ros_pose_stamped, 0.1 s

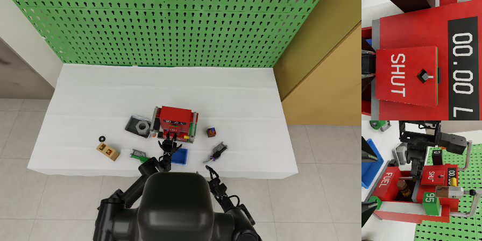R 250 -135 206, 81 56 -17, 57 -82 0, 54. L 465 46 188, 96 -10 -27, -10 -99 0, 22. Camera 70 -6 1249, 42 0 -91, 5 -100 2
right_pose: {position: {x: 0.2503, y: -0.1349, z: 0.2062}, orientation: {x: -0.732, y: -0.228, z: -0.614, w: 0.191}}
right_gripper: {position: 0.0538}
left_pose: {position: {x: 0.4646, y: 0.0460, z: 0.1884}, orientation: {x: 0.795, y: -0.042, z: 0.604, w: 0.030}}
left_gripper: {position: 0.0221}

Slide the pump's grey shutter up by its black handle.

right_pose: {position: {x: 0.2503, y: -0.1347, z: 0.2062}, orientation: {x: -0.732, y: -0.228, z: -0.614, w: 0.190}}
right_gripper: {position: 0.0530}
left_gripper: {position: 0.0171}
